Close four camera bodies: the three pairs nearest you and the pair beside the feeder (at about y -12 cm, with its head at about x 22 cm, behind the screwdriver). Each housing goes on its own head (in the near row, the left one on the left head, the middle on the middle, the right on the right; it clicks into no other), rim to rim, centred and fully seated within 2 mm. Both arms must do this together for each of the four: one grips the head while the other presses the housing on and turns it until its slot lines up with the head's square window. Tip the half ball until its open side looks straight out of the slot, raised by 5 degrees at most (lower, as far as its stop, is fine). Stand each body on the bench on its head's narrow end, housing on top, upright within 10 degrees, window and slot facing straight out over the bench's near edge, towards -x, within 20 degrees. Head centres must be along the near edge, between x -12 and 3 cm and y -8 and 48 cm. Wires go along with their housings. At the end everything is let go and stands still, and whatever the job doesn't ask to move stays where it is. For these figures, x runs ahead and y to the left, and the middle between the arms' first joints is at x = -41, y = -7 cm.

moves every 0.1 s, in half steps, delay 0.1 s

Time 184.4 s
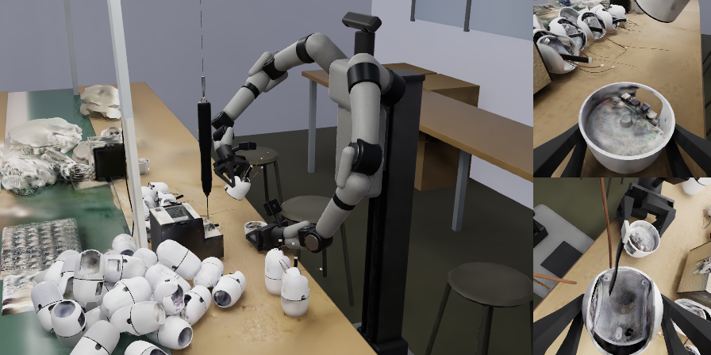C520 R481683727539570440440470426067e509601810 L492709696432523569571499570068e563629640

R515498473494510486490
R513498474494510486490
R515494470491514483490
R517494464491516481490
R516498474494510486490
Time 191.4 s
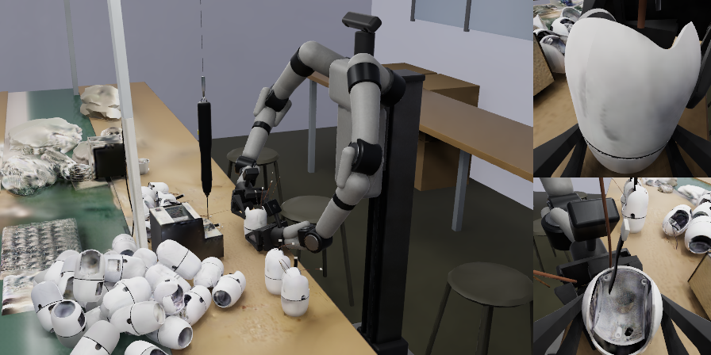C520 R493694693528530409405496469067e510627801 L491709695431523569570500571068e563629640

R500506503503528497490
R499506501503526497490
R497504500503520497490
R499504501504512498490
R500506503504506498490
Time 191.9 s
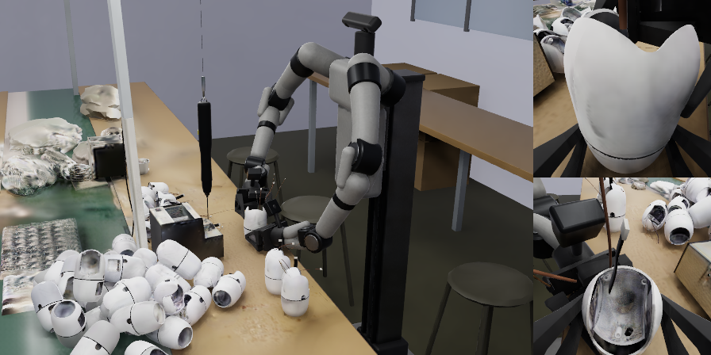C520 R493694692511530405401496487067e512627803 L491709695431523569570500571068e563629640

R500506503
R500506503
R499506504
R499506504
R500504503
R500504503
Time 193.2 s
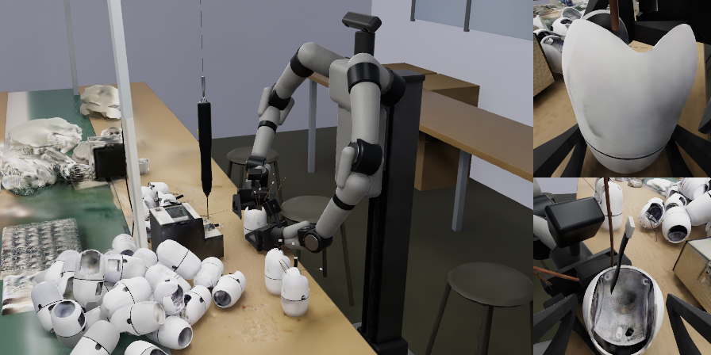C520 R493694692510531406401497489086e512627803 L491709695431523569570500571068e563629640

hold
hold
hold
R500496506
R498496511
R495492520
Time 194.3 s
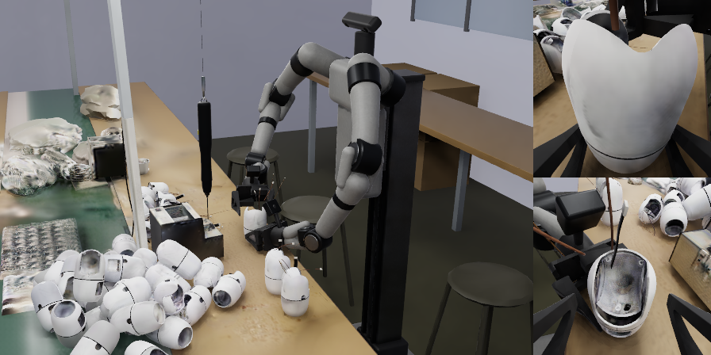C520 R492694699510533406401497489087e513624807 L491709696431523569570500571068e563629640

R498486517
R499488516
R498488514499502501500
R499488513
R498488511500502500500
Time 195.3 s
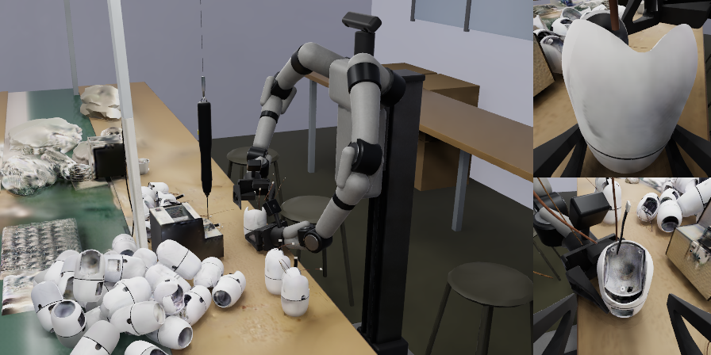C520 R493692706508533406400499492087e514619811 L491709696431523569570500571068e563629640

R497492509500506500500
R497492509500506500500
R497492509500506500500
R497492509500508500500
R497492509500508500500
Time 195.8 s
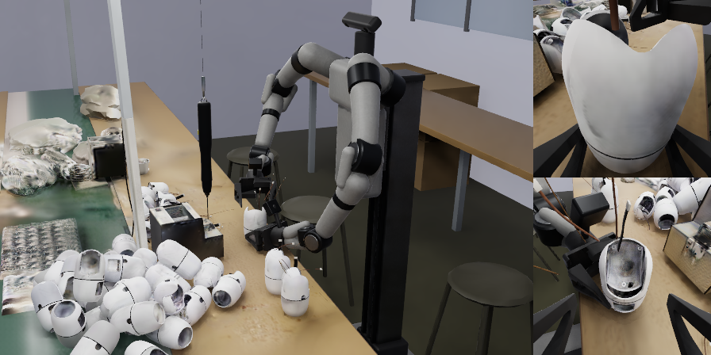C520 R493691708504534406400499495087e515617813 L491709696431523569570500571068e563629640

R500492508500506500500
R499492507
R497494503
R494494500
R494494497
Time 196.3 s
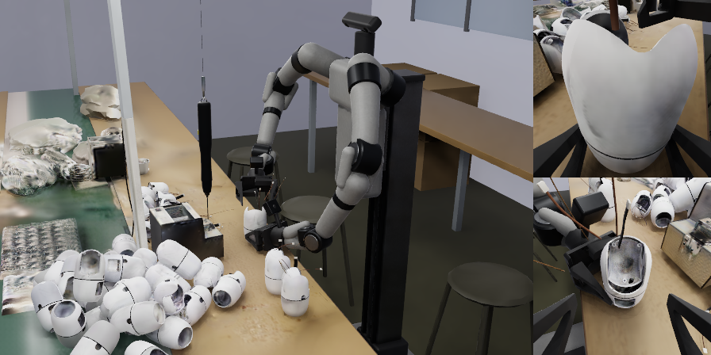C520 R493691709502534406400499498087e516616814 L491709696431523569570500571068e563629640

R496494499
R496494499
R496494499
hold
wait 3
R499496499508502500493 L500500500500500500515
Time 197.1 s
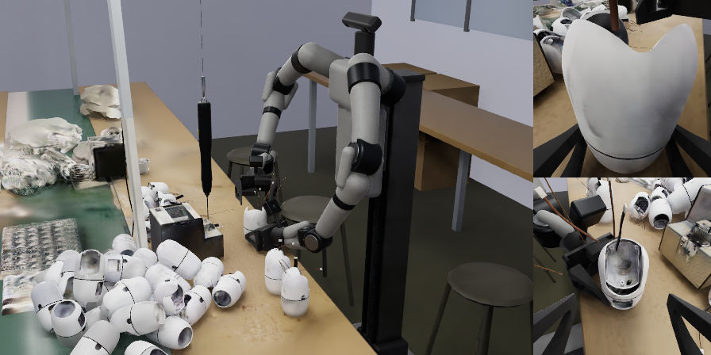C520 R493690709501534406400499499087e515615814 L491709696431523569570500571068e563629640

R500492497517502499493 L501500499500500500515
R497490494520500499486 L501500499500500500512
R494492495518500501486
R497498494516502501486
R500502492511502500486
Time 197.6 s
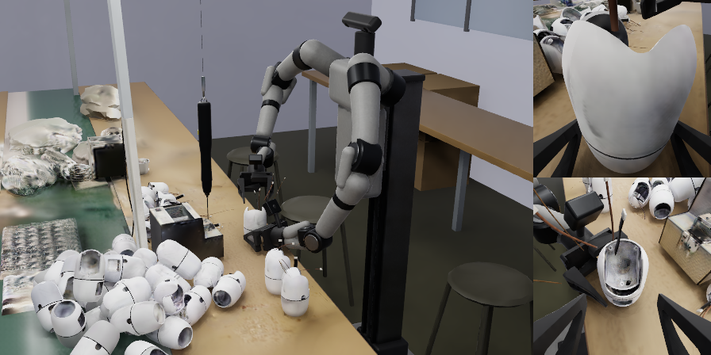C520 R493688708500546411400500500065e514610814 L491709696431523569570500571081e563629640

R500506492506500500486 L501494501
R500506492501498501486 L500490503
R501506490500498500486 L499490501
R501508493500500500486 L495492490
R501510496500500500486 L497492489
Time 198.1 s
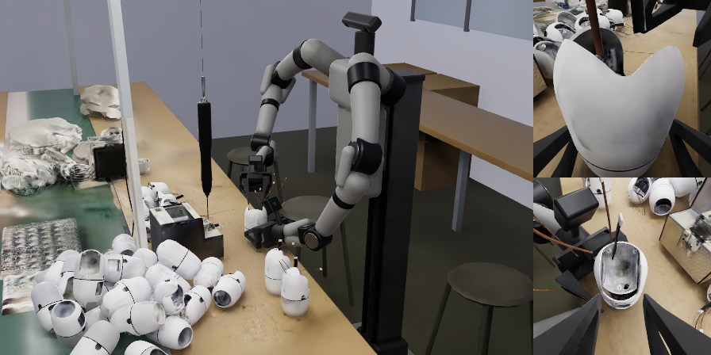C520 R493689707500549413400500500037e514610813 L492707698432522570572499570081e563629640

R500510494500500500486 L497492492
R501510493500498500486 L496492493
R500508492501498501487 L496492493
R500508494501498501489 L497496492
R500508494501500501492 L495494490
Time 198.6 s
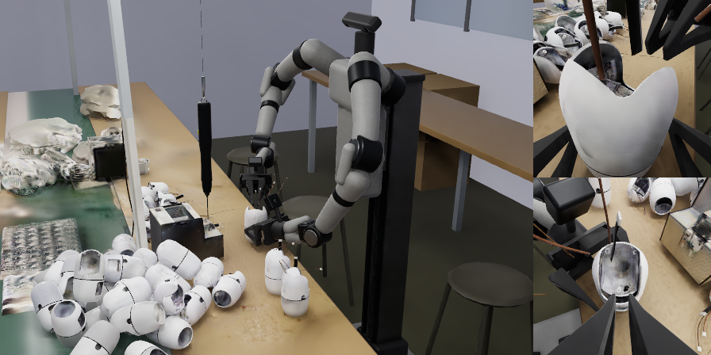C520 R493690706500549413400500500009e513611812 L492705698433522570572499569081e563627639

R500510494501500501495 L495492490
R500510494 L494492492
R500510494 L494492492
R498510496 L495494490
R500508497 L495498490
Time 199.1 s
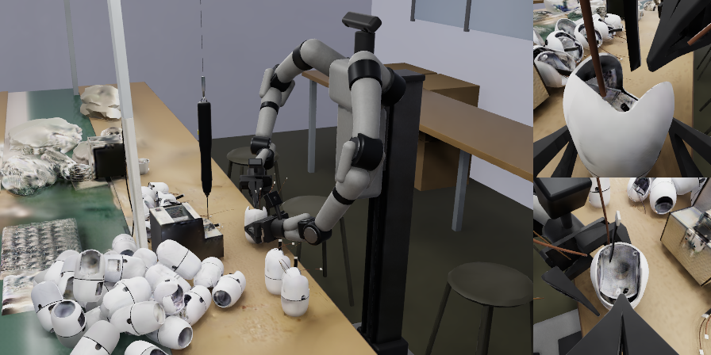C520 R493691704500549413400500501000e513612812 L492703698433522571572499569081e563625638

R500506500 L495502490
R500506500 L495502490
R500506500 L497502492
R500506500 L495502490
R500504500 L497502494
L498500496
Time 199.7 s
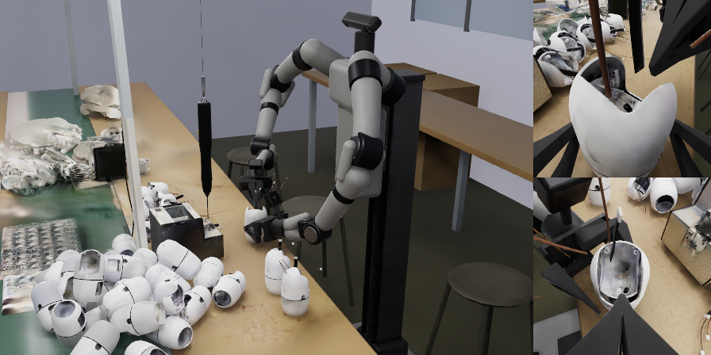C520 R493691704500549413400500500000e513613811 L492703698432522570572499570081e563625638

L498500496
hold
hold
hold
L500500500500500500493
L500500500500500500493
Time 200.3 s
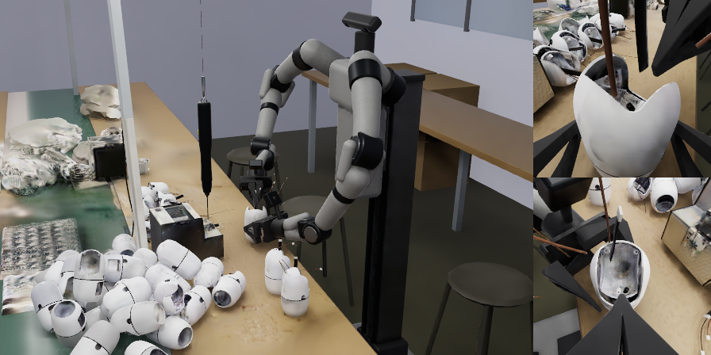C520 R493692704500550413400500500000e513613811 L492703697432523570571499570080e563624638

L500500500500500500486
L500500500500500500486
L500500500500500500486
L500500500500500500486
L500500500500500500493
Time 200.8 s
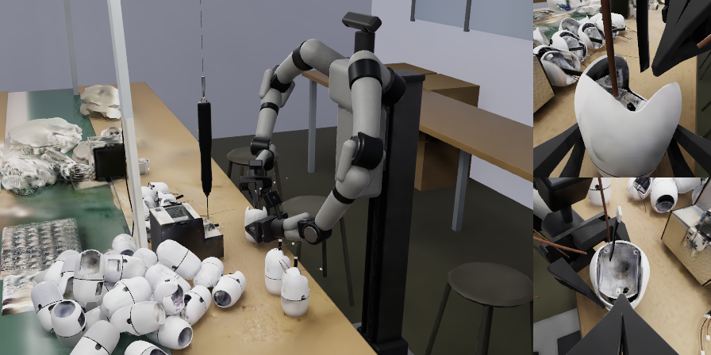C520 R493692704500550413400500500000e513613811 L492703697432523570571499570070e563624638

L500500500500500500493
R500508494 L500500500500500500493
R502514489
R505518486
R508518486
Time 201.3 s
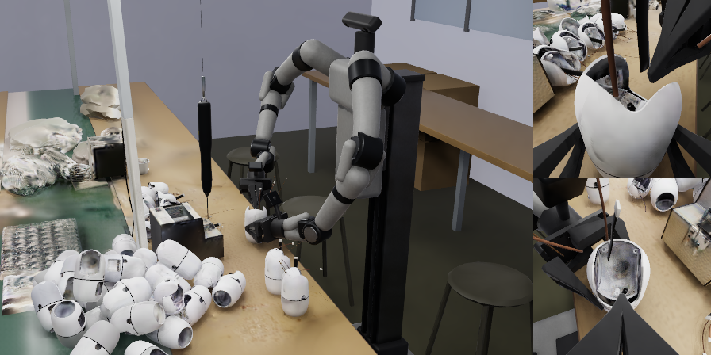C520 R493693703499550413400499500000e512615810 L492703697432523570571499570070e563624638

R502518486
R502518486
R501514482
R502510480
R502504474497498500500
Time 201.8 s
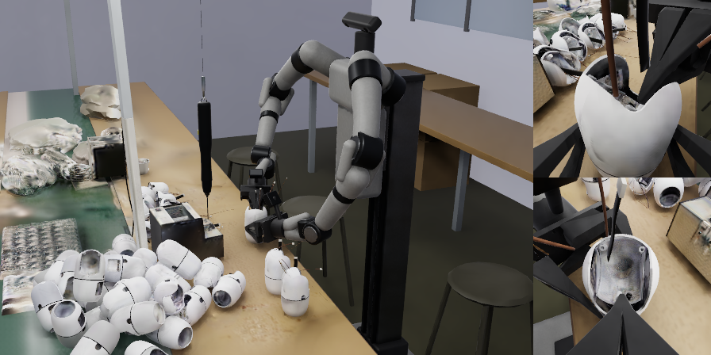C520 R493698700499550413400500500000e512620808 L492703697432523569571499570070e563624638

R502500474494498500500
R503502476493498499500
R506502476493498499500
R508506474490500499500
R509508476489500498500
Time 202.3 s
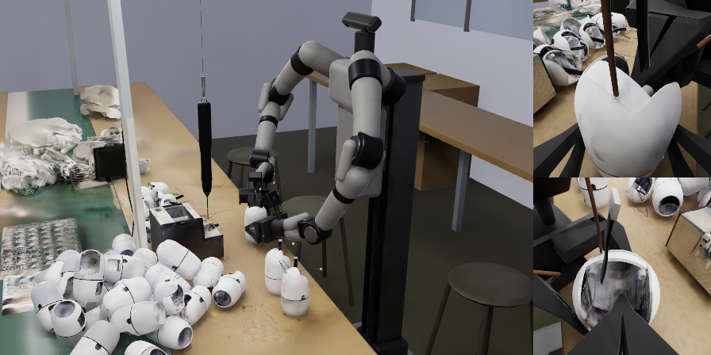C520 R492698694499546411400498500000e511624805 L491703697431523569571499571070e564624637

R511506477484498496500
R509504481481498496500
R511496483480498498500
R512490484480498498500 L502500507
R514490485489496498500 L503500508
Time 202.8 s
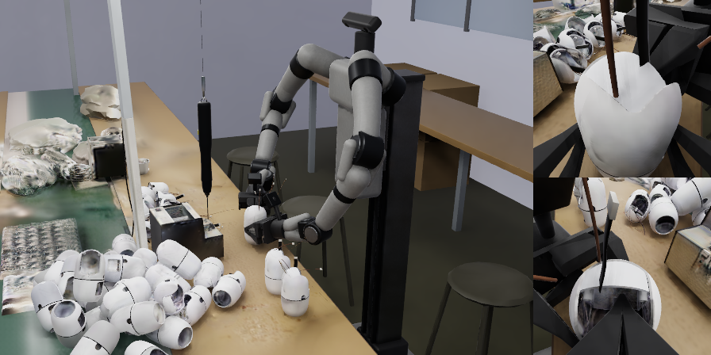C520 R491697690498532405400498502000e513630802 L491703695430524568570500572070e564624637

R514494488494496497500 L502500507
R511488500496496499500 L502500510
R512484508496496499500 L503500508
R512484519 L503500508
R509488528
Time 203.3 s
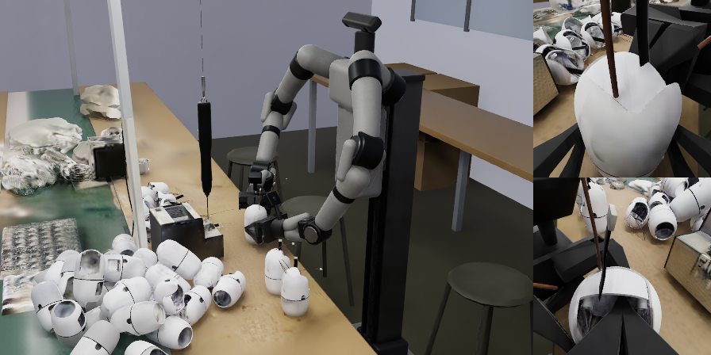C520 R492696690498529404400499501000e514631803 L491703696431523569571500571070e564624637

R505494530 L498500493
R504492528504498498500 L498500493
R507488528506498497500 L498500493
R503486532507498498500 L497500494
R498490534508500500500
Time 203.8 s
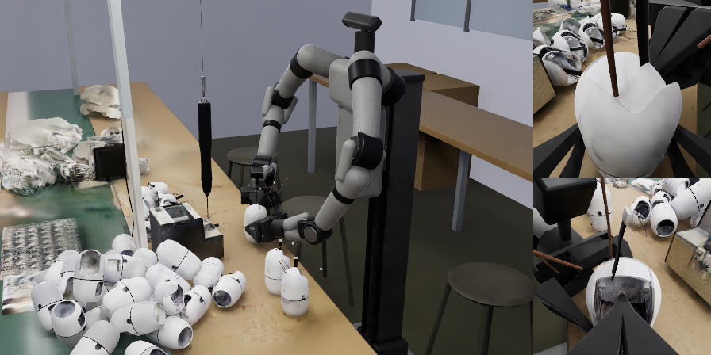C520 R493694697499531405400499500000e514626807 L491703697432523569571500570070e563624638

R502492524
R502488518506500497500
R501484517507500498500
R499478518508500500500
R496480519508500500500
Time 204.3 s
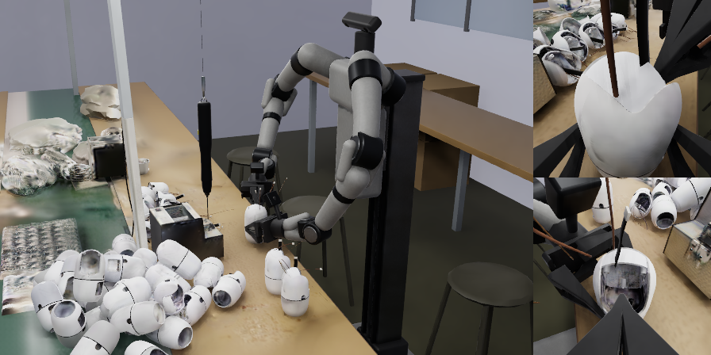C520 R494692702500537407400499500000e514620811 L491703697432523569571500570070e563624638

R498484517507500498500
R499486516506500500500
R500486514504500498500
R500490511
R499490510504500498500
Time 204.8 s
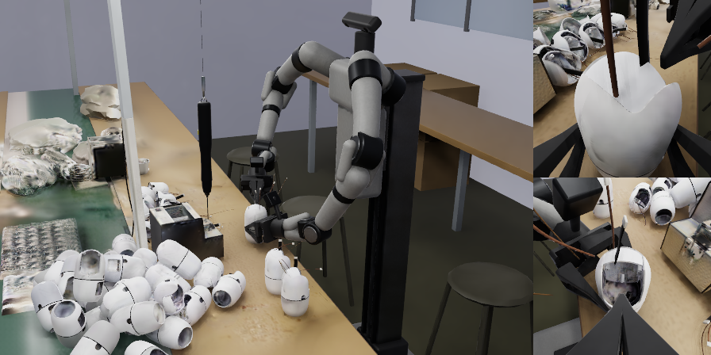C520 R493689705500542409400499500000e514614813 L491703697431523569571500570070e563624638

R503490508
R502486507504500498500
R500488508
R503488508504500498500
R502488510
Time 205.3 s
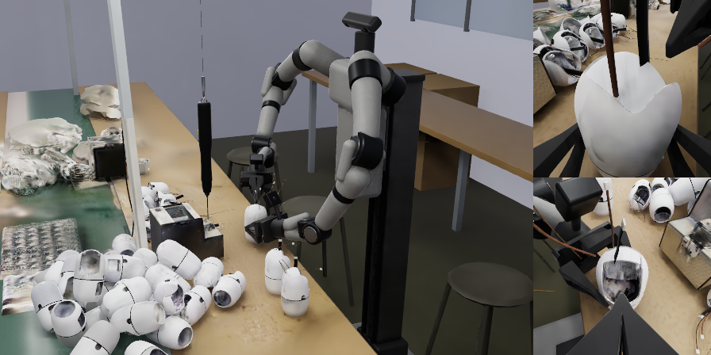C520 R493688707500545411400499500000e514611814 L491703697431523569571500571070e563624638

R500488508504500498500
R500488508
R502488507504500498500
R503490508
R502488507504500498500
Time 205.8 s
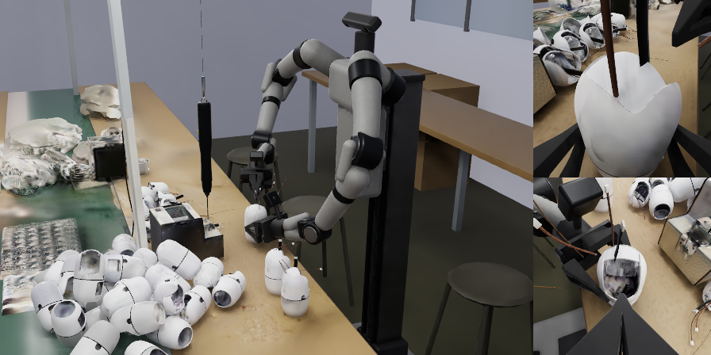C520 R493686708500548412400499500000e515608815 L491703697431523569571500571070e563624638

R503490508
R503490506
R503494503
R503494500
R504496498
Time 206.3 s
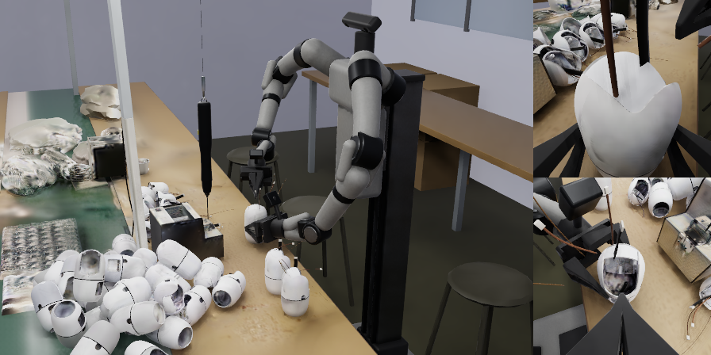C520 R493685709500549413400499500000e515606815 L491703697431523569571500571070e563624638

R503496500
R503496500
R503496500
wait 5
R489500500503494506540 L500500500500500500521
R477500501505490510540 L501500501500500500521
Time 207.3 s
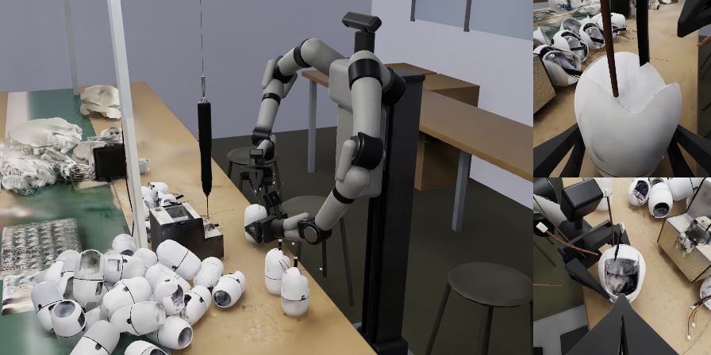C520 R493684709500549413400499499004e515605815 L491703697431523569571499571072e563624638

R466500501506486514540 L500500500500500500516
R472504501506490511540
R474502498506490511540
R473504499507486512534
R463502501508486515518
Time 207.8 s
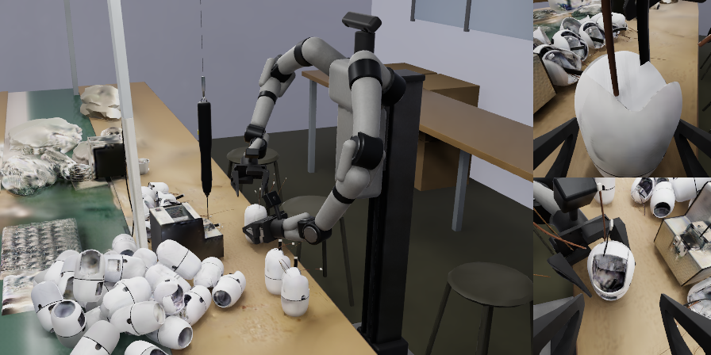C520 R488684710504553415401492490078e514604814 L491703697431523569571499571089e563624638

R465502500508486515506
R474502498506490511500
R474502498505490510500 L510496493
R472502498506488511500 L519490485
R467502500506486514500 L526488481
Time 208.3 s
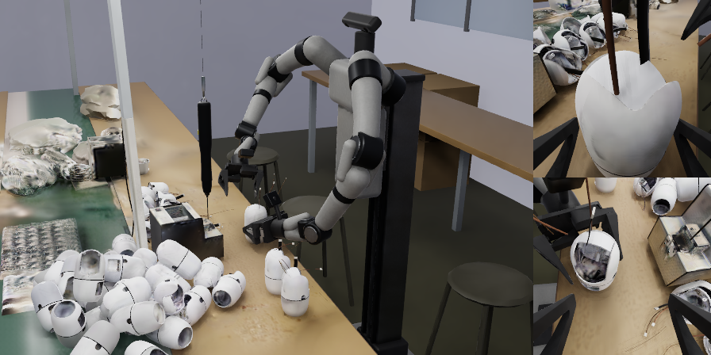C520 R481685711507558419404484479089e511604813 L492703696431523569571499571089e564624637

R467500497506486514500 L525486479
R473500497505488513500 L516484485500502503500
R473498497505488513500 L512482490496506499500
R470498497505486513500 L511478491493508496500
R465498497506486514500 L510476490490508493500
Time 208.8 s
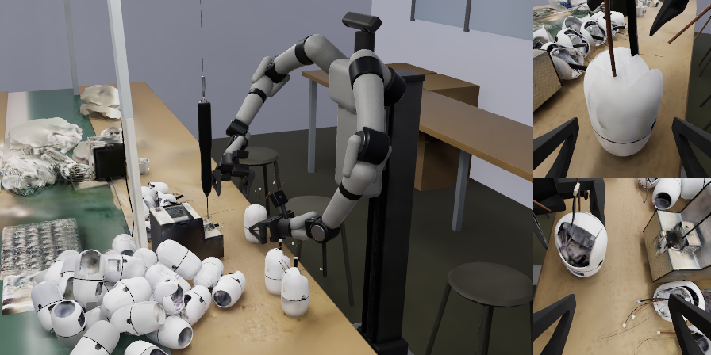C520 R474685711510564424408476468089e509604810 L497700692433526570572500570089e566619635

R467498497505486515500 L508480486490508493500
R479500494502488510500 L508486491493506496500
R477500495503488511500 L504486493490506493500
R472502495506484514500 L506484497487508491500
R467498494508482518500 L500476494487510491500
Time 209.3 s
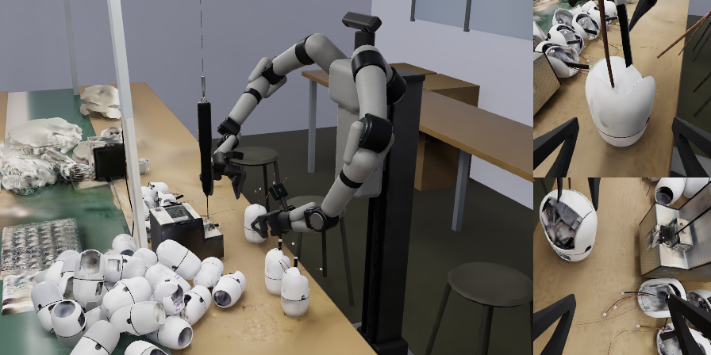C520 R468685712511568428415469458089e507605808 L499697691439536571576501565089e567610632

R471496492506486514500 L497478492488508492500
R476498491506484514500 L500480494487510491500
R470500491508480518500 L503480497484512488500
R471500490508480518500 L498476496483512489500
R473498485508478521500 L496472496480512489500
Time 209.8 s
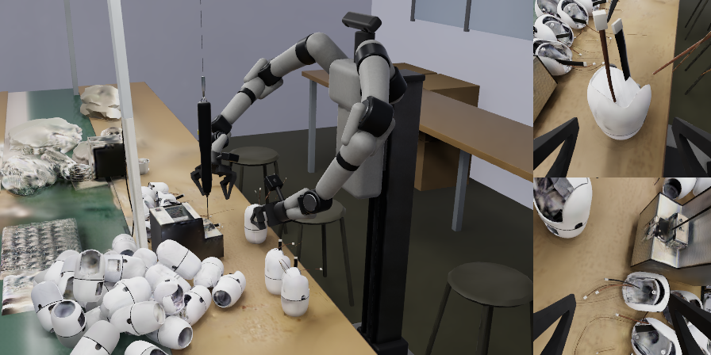C520 R461685711512575435426462444089e504606804 L499693689449550570581502558089e567599631

R473500485511476524500 L498474496478514485500
R477498487508482518500 L497478497485510489500
R477496484508480518500 L493478499481510491500
R475500485512474522500 L502482504477514487500
R481500485508482515500 L499480507486512492500e499472504
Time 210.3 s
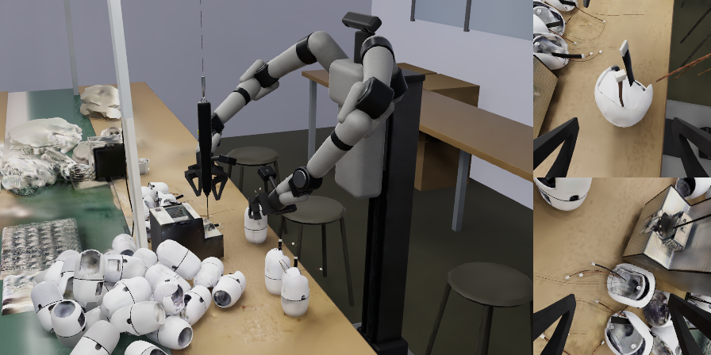C520 R455686709510582443445457428089e501606799 L499689687462567563586502550089e566588632

R480496481506480517500 L492480509484512493500e495478506
R475502485511476524500 L497486509478514488500
R480498487508482518500 L497488506483512492500
R481494482506480517500 L491482513483514495500
R474500487512476522500 L498490511477516489500
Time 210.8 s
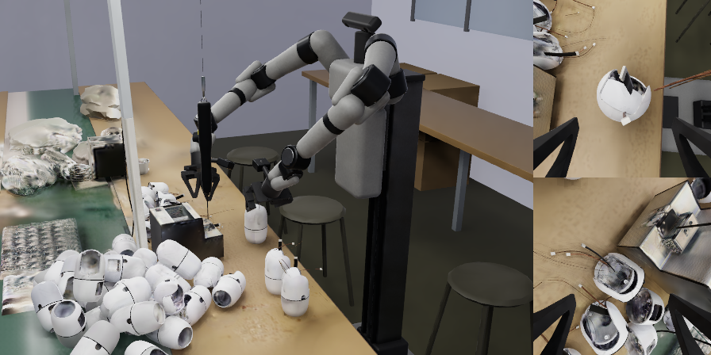C520 R451685706506587451464456418089e498607793 L497685688473579555591502542089e563581635

R481500488509482517500 L495488514484514493500
R482496481506480517500 L493488516483514495500
R475500485511476521500 L496492513476514491500
R480498487508484515500 L493488516481512494500
R484494479506482517500 L495488520484514493500
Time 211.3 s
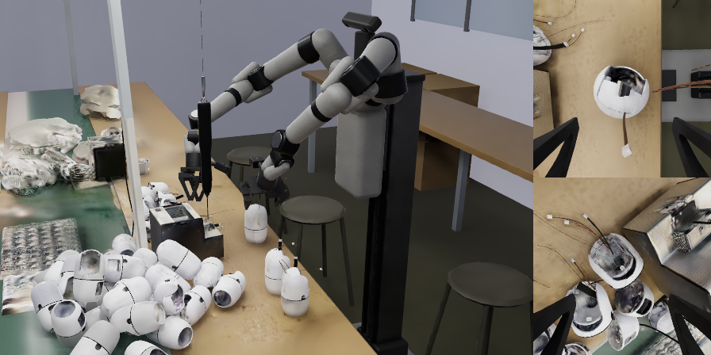C520 R446686705500591460486460409089e496607787 L496684689484590541595503532089e557576639

R475500485511476524500 L498492514477514492500
R480500487506482517500 L495492511483512495500
R482494478505480515500 L495494517483514495500
R477496481508476521500 L498496514476516494500
R482496481505482515500 L495494514481512496500
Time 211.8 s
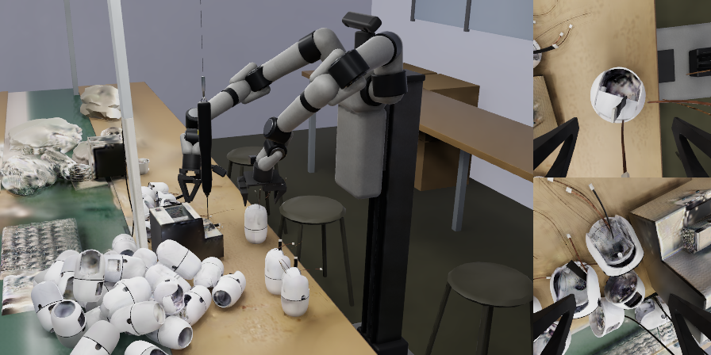C520 R441686703492594467508468406089e494606781 L496683692493596527597501523089e551573645

R484494479505482515500 L495496514481512496500
R477498484509478519500 L497500509477512495500
R482496484508482515500 L495498511480514498500
R487494479503482514500 L496498513482514499500
R484498482505480515500 L499502504480512498500
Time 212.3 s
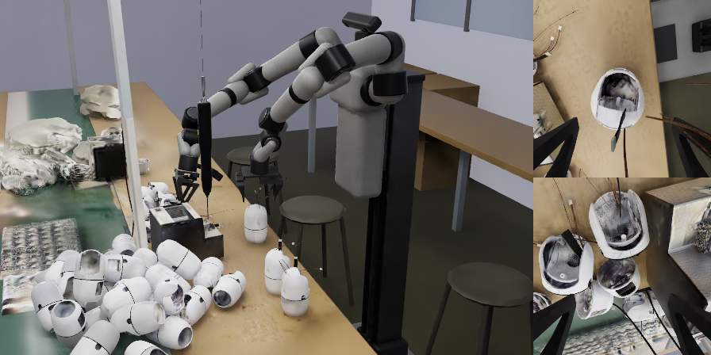C520 R436686700483595472526477406089e493606775 L495682695497599511599501512089e544571652

R483500486508482515500 L497502506479512496500e474502528
R490498485505488510500 L497502506486508498500
R491496483503488508500 L496500507489506500500
R488502489505486510500 L497502509489508500500
R488504489503486511500 L496502510487510499500
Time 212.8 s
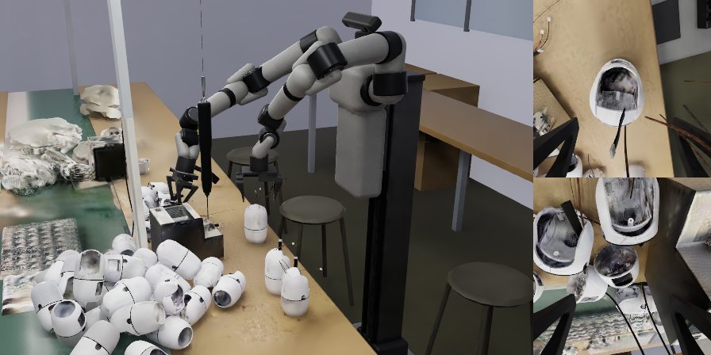C520 R433686698476594475540486409089e493605771 L495683696499600497600501506089e539571657

R493502488503488508500 L495500506487508499500
R494502489503490508500 L497500500487506499500
R498502490503492506500 L499502499492504500500
R498504490500494503500 L499502499494504500500
R498506490 L498500496493504499500
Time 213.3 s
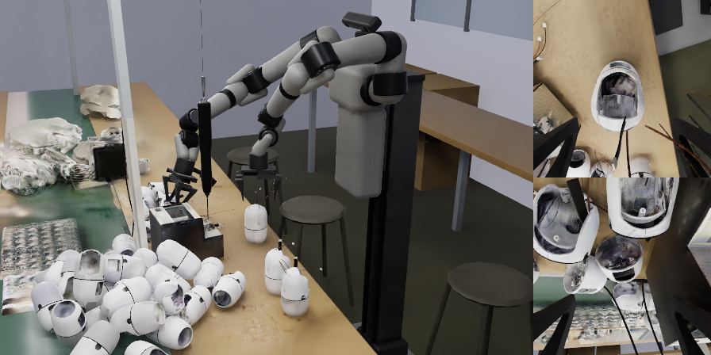C520 R430686697471593476547492412089e493606769 L495683698500599490600500501089e536571662

R498510493500496500500 L498500496492504500500
R500512492501496501500 L497500500492504500500
R500510492 L497502500494504500500
R501510490499496501500 L496500499494504500500
R500514494 L497500497493504499500
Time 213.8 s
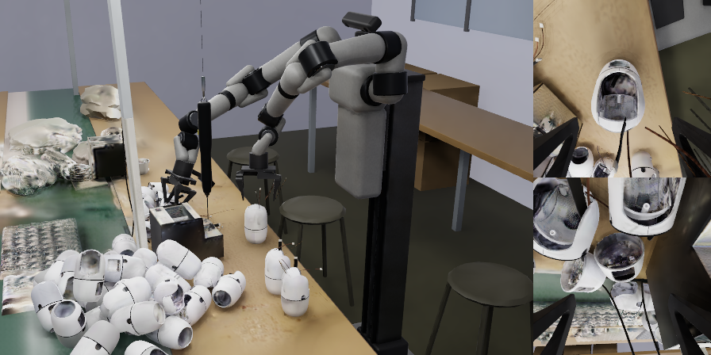C520 R429687696470592477549494413089e493606766 L495683698500599485600500498089e534571665

R500514494500496500500 L497500497492504500500
R500514492 L499500499492504500500
R501508490499498501500 L498502496494504500500
R504506493 L497500497
R504506496 L497500494
